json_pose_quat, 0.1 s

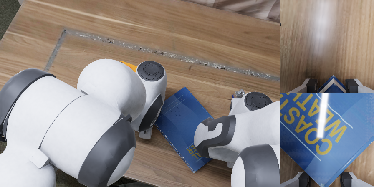R 463 -193 22, -1 -1 -100, 100 7 -1, 38. L 491 81 21, 0 -1 -100, 100 10 0, 37. Camera 71 8 1038, 43 11 -90, 24 -97 0
{"right": {"position": [0.463, -0.193, 0.022], "rotation": [0.002, 0.682, 0.731, -0.007], "gripper": 0.038}, "left": {"position": [0.491, 0.081, 0.021], "rotation": [0.002, 0.672, 0.740, -0.003], "gripper": 0.037}}

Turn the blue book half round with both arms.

{"right": {"position": [0.464, -0.185, 0.022], "rotation": [-0.001, 0.653, 0.757, -0.003]}, "left": {"position": [0.461, 0.070, 0.026], "rotation": [0.001, 0.652, 0.758, -0.002], "gripper": 0.038}}
